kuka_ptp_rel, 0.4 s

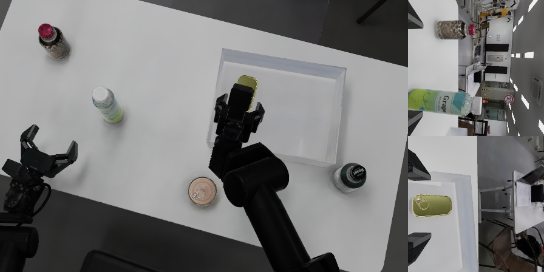R joints -46 -29 57 -84 -79 30 -49, 617 -105 165, 77 4 -64, 6 -100 0, 76. L joints 20 1 14 -88 9 -20 -20, 417 321 104, 100 -6 -6, -6 -100 4, 107. Camera 243 -145 1353, 22 8 -97, 33 -95 -1

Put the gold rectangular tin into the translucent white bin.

END
